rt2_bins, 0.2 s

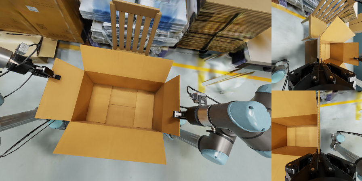R 14 -271 786, 3 17 -99, -15 -97 -17, 4. L 224 337 757, -9 -61 -79, -12 -78 62, 4. Camera 3 -4 1330, 25 -12 -96, -3 -99 11

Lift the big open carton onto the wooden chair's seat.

0 134 125 133 131 128 128 255 135 129 132 123 129 128 255
